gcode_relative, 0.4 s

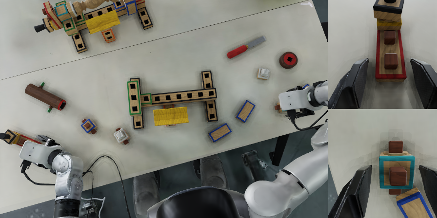R 208 -364 20, 4 27 -96, 100 -9 1, 51. L 262 403 15, 51 71 -49, 81 -58 1, 49. Camera 146 32 834, 16 -4 -99, -22 -98 0

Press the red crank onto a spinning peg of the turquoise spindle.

T1 G91 G1 X-0.2 Y0.2 Z-1.1 A0.1 B0.2 C0.2 S0.0
T2 G91 G1 X1.2 Y-0.2 Z0.5 A0.0 B-0.4 C0.2 S0.0
